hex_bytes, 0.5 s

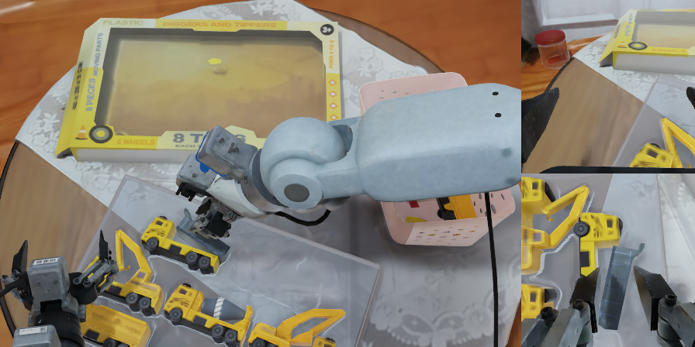R -95 843 410, -48 86 18, 35 0 94, 30. L -275 813 372, -16 29 94, 99 3 16, 101. Camera 931, 0 86 50, 100 0 0

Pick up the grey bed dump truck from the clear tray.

84673A8B07C5731799B7D88E8437F673475981C000
